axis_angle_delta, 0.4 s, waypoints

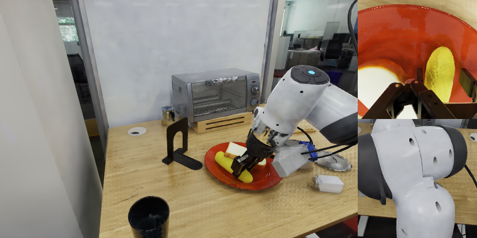R 512 69 33, 34 -6 -94, 21 98 1, 55. Camera 306 533 433, 66 -63 -41, -70 -72 -3

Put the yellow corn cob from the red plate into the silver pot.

position: -0.1 -0.1 0.0; rotation: -0.75 0.63 -0.20 0.6; gripper: 5.5
